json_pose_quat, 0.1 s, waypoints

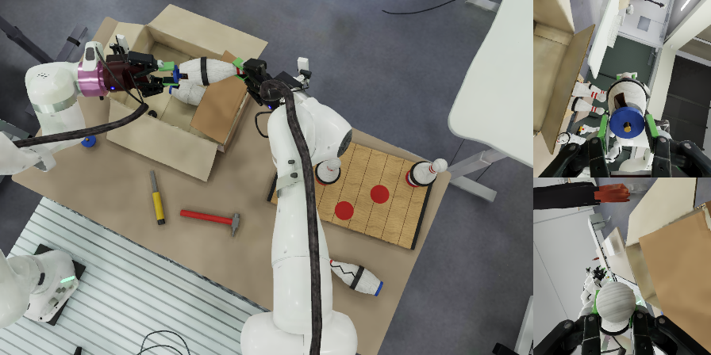R 740 83 255, 28 92 -29, -33 -19 -92, 26. L 654 229 256, 51 -86 -2, 30 16 94, 43. Camera 372 -188 1262, 15 9 -99, 44 -90 -1
{"right": {"position": [0.740, 0.083, 0.255], "rotation": [0.596, -0.772, 0.222, -0.007], "gripper": 0.026}, "left": {"position": [0.654, 0.229, 0.256], "rotation": [0.696, 0.646, 0.307, 0.067], "gripper": 0.043}}

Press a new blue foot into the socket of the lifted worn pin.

{"right": {"position": [0.738, 0.086, 0.256], "rotation": [0.597, -0.771, 0.220, -0.007], "gripper": 0.000}, "left": {"position": [0.664, 0.212, 0.256], "rotation": [0.697, 0.645, 0.306, 0.065], "gripper": 0.003}}
